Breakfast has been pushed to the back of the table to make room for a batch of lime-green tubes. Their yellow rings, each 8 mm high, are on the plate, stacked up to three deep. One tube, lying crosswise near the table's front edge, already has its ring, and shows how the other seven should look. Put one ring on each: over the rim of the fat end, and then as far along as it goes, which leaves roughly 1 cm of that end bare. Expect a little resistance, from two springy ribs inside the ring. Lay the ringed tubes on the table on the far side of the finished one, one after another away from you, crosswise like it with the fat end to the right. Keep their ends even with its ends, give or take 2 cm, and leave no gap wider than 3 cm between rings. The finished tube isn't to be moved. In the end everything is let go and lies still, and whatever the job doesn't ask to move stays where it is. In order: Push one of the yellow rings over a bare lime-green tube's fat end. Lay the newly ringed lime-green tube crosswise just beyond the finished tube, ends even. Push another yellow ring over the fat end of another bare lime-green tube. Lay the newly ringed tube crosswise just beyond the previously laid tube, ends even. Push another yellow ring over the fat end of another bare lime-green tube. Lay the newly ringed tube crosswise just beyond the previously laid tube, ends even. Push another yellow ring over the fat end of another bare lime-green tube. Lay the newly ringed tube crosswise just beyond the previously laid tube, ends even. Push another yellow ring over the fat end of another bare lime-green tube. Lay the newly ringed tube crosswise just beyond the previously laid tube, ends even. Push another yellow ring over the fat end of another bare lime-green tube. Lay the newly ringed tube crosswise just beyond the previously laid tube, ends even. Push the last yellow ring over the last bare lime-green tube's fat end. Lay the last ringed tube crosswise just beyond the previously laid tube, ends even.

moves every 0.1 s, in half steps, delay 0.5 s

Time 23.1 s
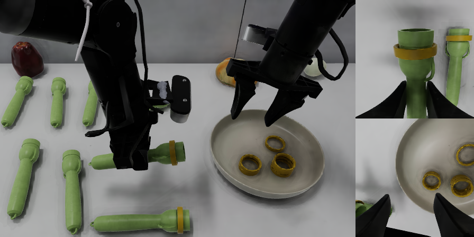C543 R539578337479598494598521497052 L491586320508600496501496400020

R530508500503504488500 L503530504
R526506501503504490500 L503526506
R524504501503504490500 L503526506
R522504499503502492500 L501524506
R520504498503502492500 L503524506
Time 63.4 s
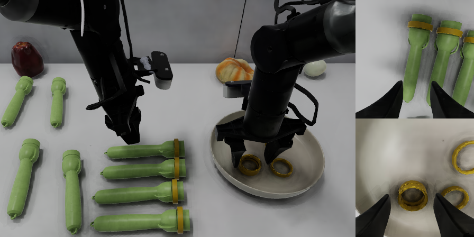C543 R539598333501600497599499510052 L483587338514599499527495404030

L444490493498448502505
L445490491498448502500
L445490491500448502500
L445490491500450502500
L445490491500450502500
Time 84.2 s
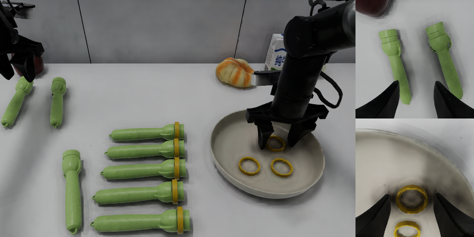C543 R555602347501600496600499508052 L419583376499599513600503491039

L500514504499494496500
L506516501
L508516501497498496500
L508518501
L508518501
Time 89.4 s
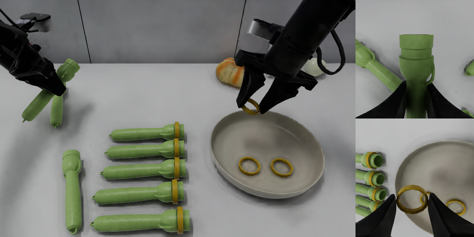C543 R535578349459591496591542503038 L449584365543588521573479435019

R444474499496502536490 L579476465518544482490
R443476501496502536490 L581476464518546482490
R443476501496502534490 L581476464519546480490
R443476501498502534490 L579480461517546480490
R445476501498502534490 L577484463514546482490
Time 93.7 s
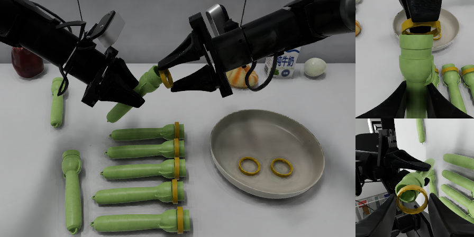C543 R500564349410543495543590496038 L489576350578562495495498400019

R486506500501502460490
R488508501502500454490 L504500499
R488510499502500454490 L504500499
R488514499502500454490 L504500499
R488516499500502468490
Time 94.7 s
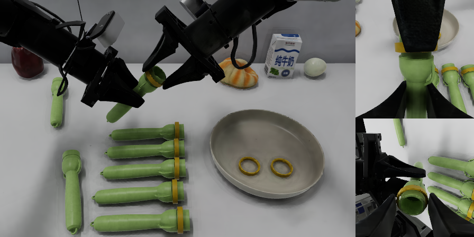C543 R495566350430571495572570497038 L490576350578562495495498400019

R492504501
R492504501
R492504501
R494504499
R494502497
R496502498
R496502498
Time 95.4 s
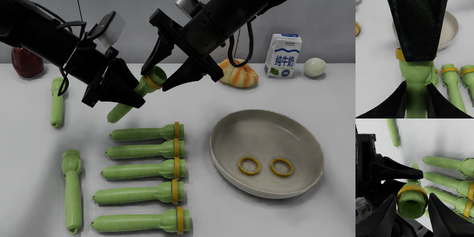C543 R495566350431572495573569496038 L490576350578562495495498400019

hold
hold
R498500498500500500520
R498500498500500500520
R500500500500500500512
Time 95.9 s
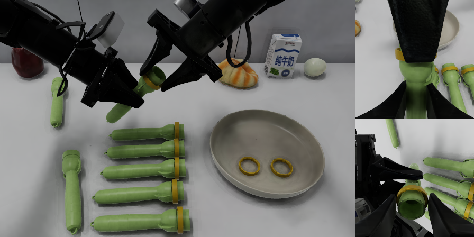C543 R495567350432573496573568496038 L489576350578562495495498400019

R513494510 L496500501
R516494514 L494502503
R515494512 L494500503
R525478509 L485506506501498506490
R536462504 L479512509501498510490
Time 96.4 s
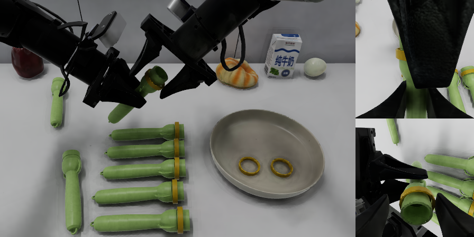C543 R492568347432573493573568498056 L490576350578562495495498400019

R557454497502496496500 L484518514502496520490
R574456489503492490500 L489520521503494529490
R568468486503492488500 L494520519503494529490
R569500480506486481500 L502522516502496531490
R569528476507482473500 L504526517502494534490
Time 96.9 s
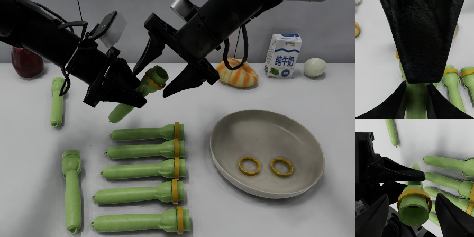C543 R495566349432573495573568496056 L490576350578563495494498400019

R559534477507480475500 L504526517502494531490
R563540476509480473500 L504530519502494532490
R569542476512480471500 L502532520502494534490
R563534480509482475500 L500528518502494531490
R564536484511482473500 L502528518502494532490
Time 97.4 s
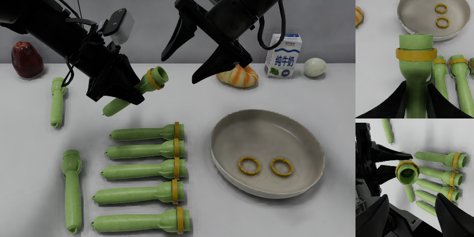C543 R508562348438578493578562501056 L489577354565576499497501400019

R571538483512480471500 L502530520502494534490
R562534486511482473500 L502528516500494530490
R564536488513482473500 L501530512500494532490
R568538488514480471500 L500530514500494534490
R562534491513482475500 L499526512500494530490
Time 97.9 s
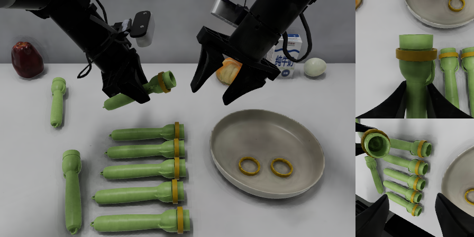C543 R521570342454588489587548513056 L491580358549587503500503400019

R566536490513482473495 L498528514502494531490
R570540488514480471495 L498532516506494533490
R560532491513482475500 L498530514506494529490
R557530493511482477500 L497548508501496522490
R553526496511484479500 L495560505498498518490
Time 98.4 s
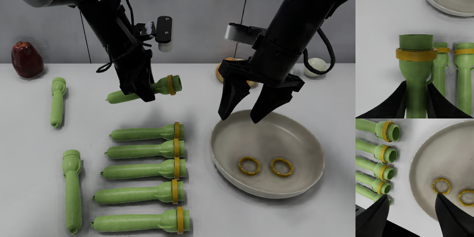C543 R533578338472595488592530526056 L492584362530595507502506400019

R547522496510486481500 L493564505496498514490
R541518497510488483500 L494560501497498512490
R532514500510490487500 L496546501499498510490
R526510501507490489500 L498536502499500508490
R522508503507492491500 L498532504
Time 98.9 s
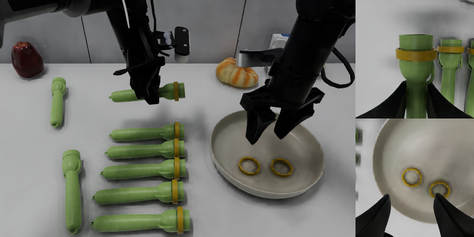C543 R545586334489599491592513537052 L493591364515598509503509400019

R520506502507492493500 L498530504
R520504502507492493500 L498528504
R520504502505492493500 L498530504
R520504502505492493500 L498530504
R516504502505494493500 L496530501
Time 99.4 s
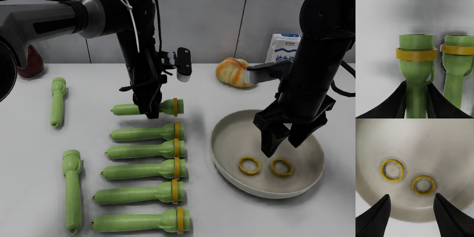C543 R551589333497600493591505542052 L493598364510599507504506400019

R512502503505494495500 L496526500
R507498505504496497500 L494522499
R505496505 L496518500
R503496504 L496518500
R503496504 L496516500
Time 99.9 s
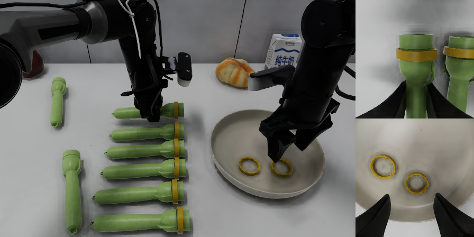C543 R553591332501600494590502544052 L493600364511599507504507400019

R503498504 L496516500
L496514500
L498510500
L498506500
hold
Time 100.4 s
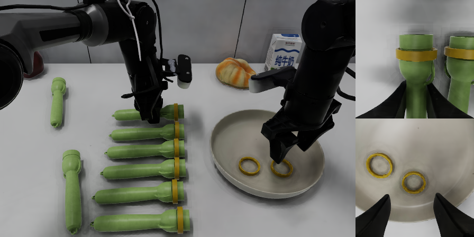C543 R554591332502600495589501545052 L493601364511599507504507400019

hold
hold
hold
R500520500 L500498500500500500514
R500542500 L500498500500500500512
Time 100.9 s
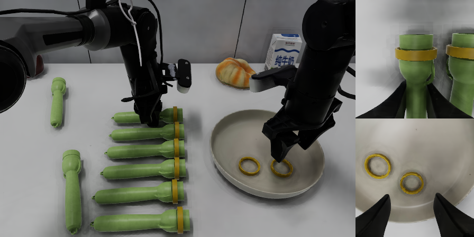C543 R554591333502600496589500545052 L492603364509599507503507400019

R498550500 L496472498500500500508
R500552498 L495448495
R500544498 L488424486500492500500
R500538498 L483410478500486498500
R500532498 L481418477500484498500
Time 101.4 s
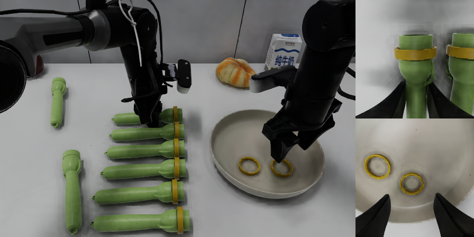C543 R554592333502600497589500546052 L492603364509599507503507400030

R500524498 L476448469498472500500
R500516496 L470474462496462500500
R500512496 L467488458494454499500
R502510496 L470490462498452498500
R502510496 L474488465500450496500
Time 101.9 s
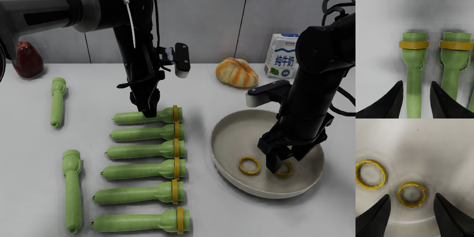C543 R554600333502600497589500546052 L491590362510599510509509401030

R502510496 L474488467500450496500
R500508496 L474488467500450496500
R500506498 L474488467500450496500
L474488465502450496505
L474488465502450496505
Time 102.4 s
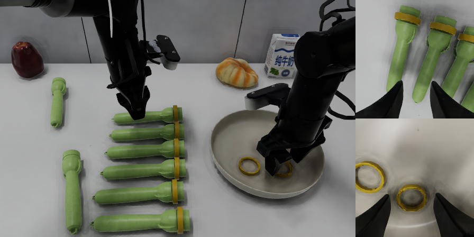C543 R554601333502600497589500546052 L484588353506599508539505408030

L472488466500450496500
L472490466500450496500
L472490466500450496500
L472490464500450496500
L472490464500450496500
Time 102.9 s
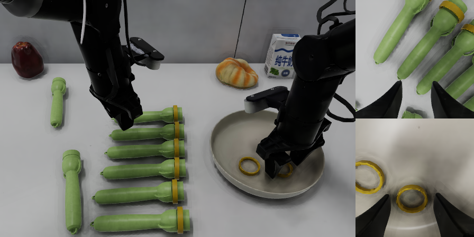C543 R554602332502600496589500546052 L478586345504600509569504427034

L472490464500450496500
L472490464500450498500
L472490464500450498500
L472492464500450498505
L472492464500450496505
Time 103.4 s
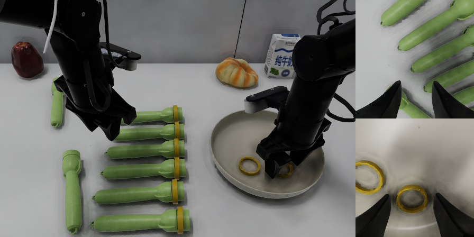C543 R554602332502600496589500546052 L472585337501600509590503456034

L472492464500450496500
L472492464500450496500
L472500464500450498500
L474506469500454498500
L479508477500466498500
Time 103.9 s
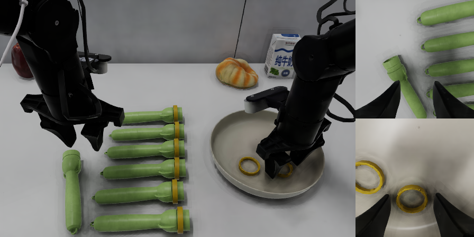C543 R554602332502600496589500546052 L466584328499600508600502491038

L489514491502482498500
L494516499502492498500
L496518503
L496520503
L494522501
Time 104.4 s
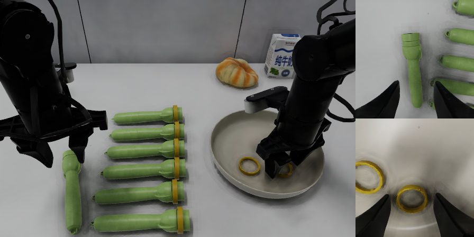C543 R554602332502600496589500546052 L460585320497600507597501524038

L494522501
L494522501
L494518501
L494512501
L494508501
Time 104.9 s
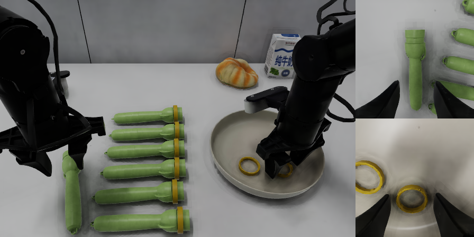C543 R554602332502600496589500546052 L461588320498600508597500526038

L494506501
L494506501
L496504500
hold
hold
